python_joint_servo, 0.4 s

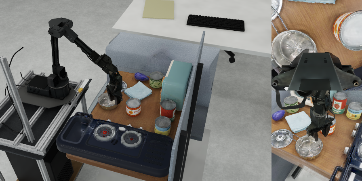R joints -3 7 31 0 50 -64, 285 -12 58, 2 -1 -100, 87 -50 2, 29. Camera 658 -913 956, -22 72 -66, 96 29 0
arm.servo_j([-0.047, 0.122, 0.539, 0.009, 0.880, -1.112])
arm.gripper.move(0.029)

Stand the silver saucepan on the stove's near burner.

arm.servo_j([-0.057, 0.128, 0.544, 0.016, 0.878, -1.111])
arm.gripper.move(0.028)
